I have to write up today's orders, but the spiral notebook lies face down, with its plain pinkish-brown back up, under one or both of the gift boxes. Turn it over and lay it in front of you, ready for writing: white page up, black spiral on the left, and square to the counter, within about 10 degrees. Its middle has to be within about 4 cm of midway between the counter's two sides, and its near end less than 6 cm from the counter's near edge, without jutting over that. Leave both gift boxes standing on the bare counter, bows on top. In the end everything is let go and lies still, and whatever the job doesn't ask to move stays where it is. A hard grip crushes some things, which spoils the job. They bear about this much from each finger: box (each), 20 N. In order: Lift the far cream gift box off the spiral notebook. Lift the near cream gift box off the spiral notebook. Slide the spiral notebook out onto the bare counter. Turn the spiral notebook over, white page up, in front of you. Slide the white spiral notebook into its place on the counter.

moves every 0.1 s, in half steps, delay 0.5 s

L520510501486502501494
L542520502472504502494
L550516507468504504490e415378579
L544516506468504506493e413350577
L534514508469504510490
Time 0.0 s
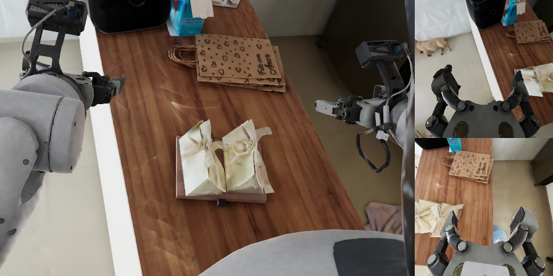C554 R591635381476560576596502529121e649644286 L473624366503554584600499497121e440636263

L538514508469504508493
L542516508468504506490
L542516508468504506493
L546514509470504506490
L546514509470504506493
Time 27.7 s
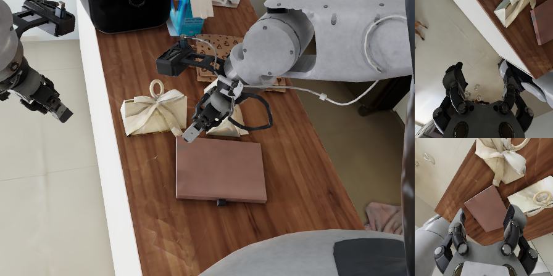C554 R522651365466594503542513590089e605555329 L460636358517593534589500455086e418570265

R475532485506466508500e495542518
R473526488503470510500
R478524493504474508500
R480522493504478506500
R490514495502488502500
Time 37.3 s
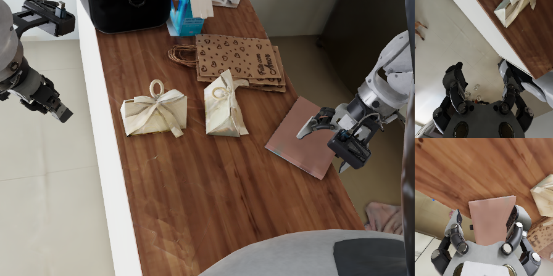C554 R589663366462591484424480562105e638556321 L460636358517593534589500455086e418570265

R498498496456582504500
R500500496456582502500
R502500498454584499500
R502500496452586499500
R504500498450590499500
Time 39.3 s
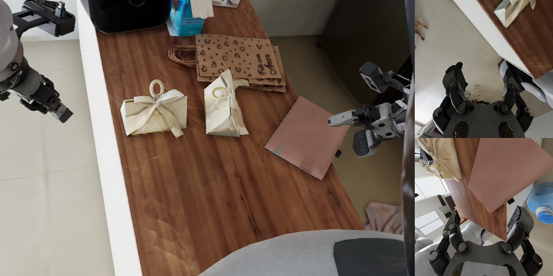C554 R600658377431571511572570500111e653561312 L460636358517593534589500455086e418570265

R527512524502520534500
R523528517500518532500
R514524505499510520500
R506524500499506510500
R500520500501506512500
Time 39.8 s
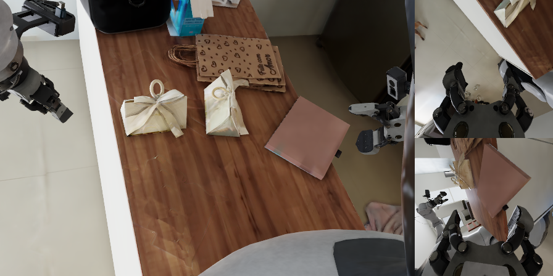C554 R608657384415548523547588491111e661574310 L460636358517593534589500455086e418570265

R500522498499506510500
R500520498500504508500
R498512502500504508500
R498512500500502506500
R498510500502502506500
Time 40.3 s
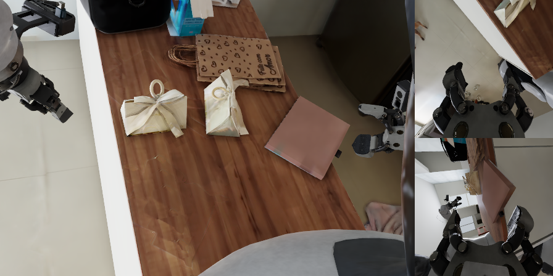C554 R611662387411531533529595488111e663585311 L460636358517593534589500455086e418570265

R498510502502502506500e504522494
R498510500500502506500e504522492
R502504500
hold
R500496502
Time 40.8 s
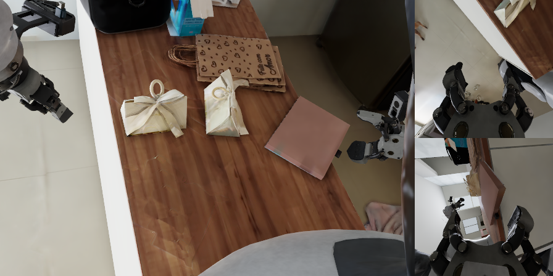C554 R611666387410526536523596487111e662590311 L460636358517593534589500455086e418570265

hold
hold
hold
hold
hold
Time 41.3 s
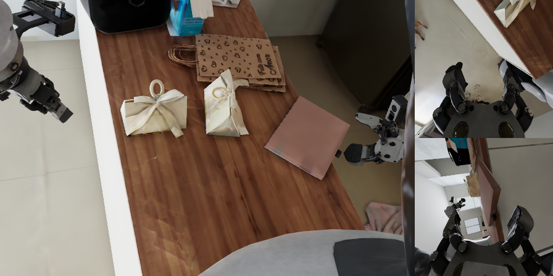C554 R611668387410524536520597486111e662593311 L460636358517593534589500455086e418570265

hold
R484500505
R471500510
R467498512
R480498507
R482498505
R482500507
R482500505e500506498
R484500505e502508496
R490500505
R490500503
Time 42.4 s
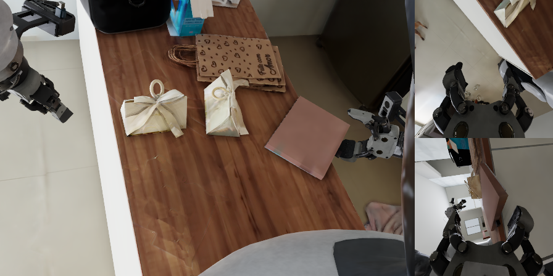C554 R606667389410524537520597486111e661593313 L460636358517593534589500455086e418570265

R488502503
R488500503
R492500502500500500460
R496500502500500500460
R496500500500500500460
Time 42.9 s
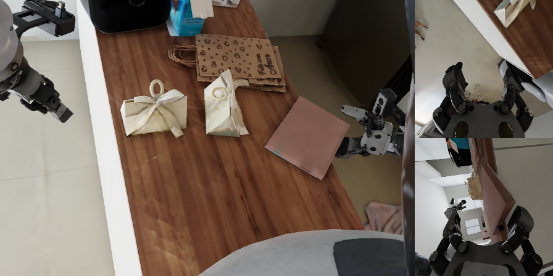C554 R603667390410524537520597486111e661594313 L460636358517593534589500455086e418570265

R498500500500500500460
R498500500500500500460
R498500500500500498460
R498500500500500498464
R500500500500500500477
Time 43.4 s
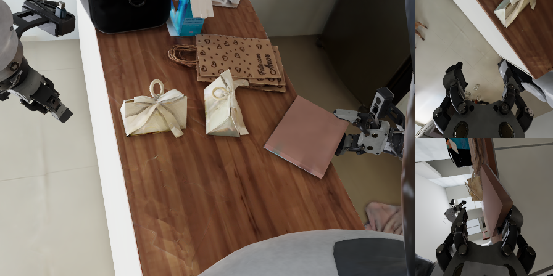C554 R601667391410524537520597486067e660594313 L460636358517593534589500455086e418570265

R502502500500500500483
R500502500500500500483
R500500500500500500483
hold
hold
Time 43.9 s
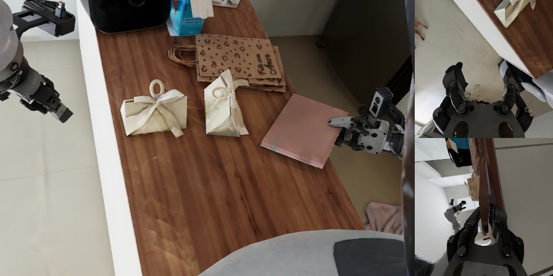C554 R601667391410524537520597486017e661593313 L460636358517593534589500455086e418570265

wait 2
R482466495
R465430488
R455404473506494498490
R454400461508492496490
R453400449510490495490e546478426
R451400443512488495490e545496420
R451396443514488497490
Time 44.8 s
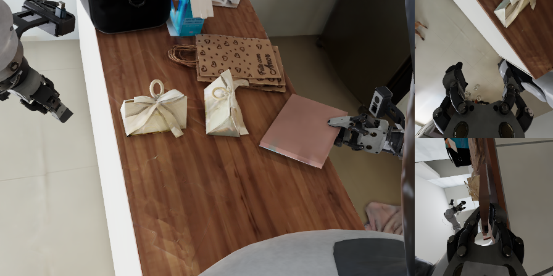C554 R597662389410526536521597485017e663590310 L460636358517593534589500455086e418570265

R449398441512486495490
R447398441512486495490
R447398439514486495490
R447400437514486495490
R448400435512486495490
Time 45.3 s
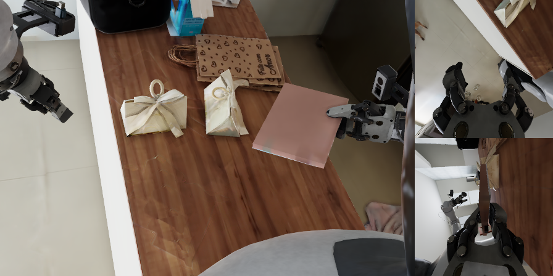C554 R585641375409531529531595494017e672584295 L460636358517593534589500455086e418570265

R468438462545476489490
R489472487579466484490
R498496498581466483490
R498496498581466483490
R498496498581466483490
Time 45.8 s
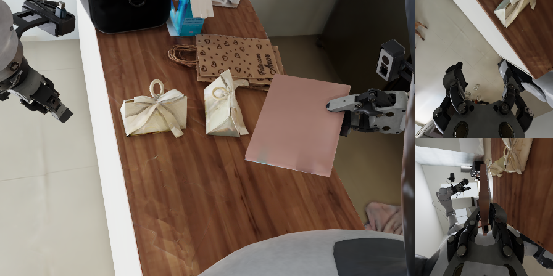C554 R572619359409537521539592506017e677586284 L460636358517593534589500455086e418570265

R498496498581466483490
R498496498581466483490
R498496498581466483490
R498496498581464483490e500514498
R500496496579464482490e500514498
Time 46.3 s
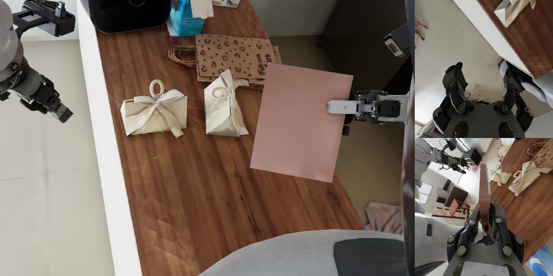C554 R571616358409538520538550578017e677587283 L460636358517593534589500455086e418570265

R502502498579468484490
R502502500579468484490
R498498496581464483490
R498496498583464481490
R500498500581466483490
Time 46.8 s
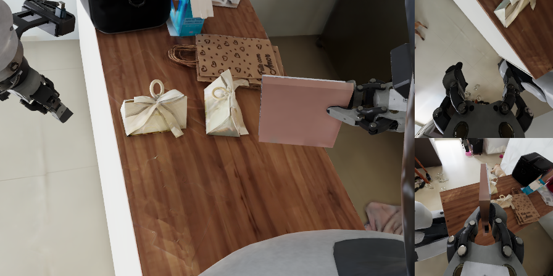C554 R571615357410539519508472596017e677588282 L460636358517593534589500455086e418570265

R498498498581466483490
R489514475549474489490
R481530451518480493490
R475540441510480495490
R484524463506488498490
